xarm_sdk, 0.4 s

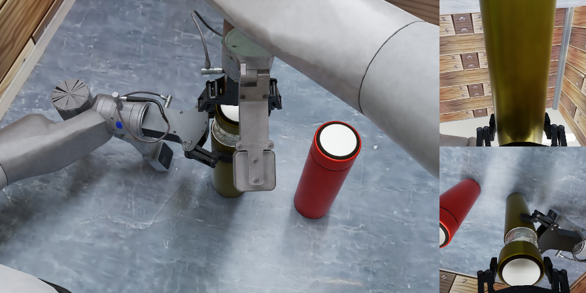R 460 -34 263, 16 7 -98, -33 94 1, 68. L 468 -22 167, 3 -100 9, 100 3 1, 65. Camera 85 -114 865, 46 13 -88, 28 -96 1
right.set_servo_cartesian([460.3, -33.9, 263.4, 179.5, 10.1, -160.8])
right.set_gripper_position(821)
left.set_servo_cartesian([467.6, -21.9, 167.2, 5.8, 84.8, -82.7])
left.set_gripper_position(794)

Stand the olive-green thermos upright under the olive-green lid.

right.set_servo_cartesian([456.9, -29.4, 250.7, 179.5, 9.9, -160.5])
right.set_gripper_position(326)
left.set_servo_cartesian([467.6, -21.9, 167.2, 5.5, 84.7, -83.0])
left.set_gripper_position(291)
